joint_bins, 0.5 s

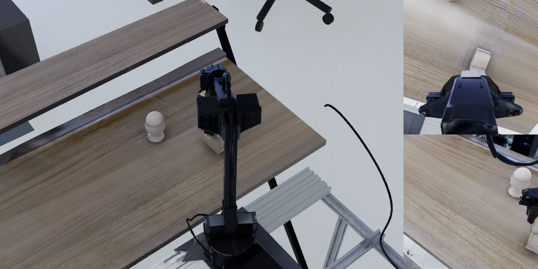R joints -33 6 23 2 61 -56, 250 -158 88, 0 -1 -100, 37 -93 1, 30. Camera -451 414 1032, 54 -41 -73, -61 -79 0

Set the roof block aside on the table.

128 120 121 128 143 129 107
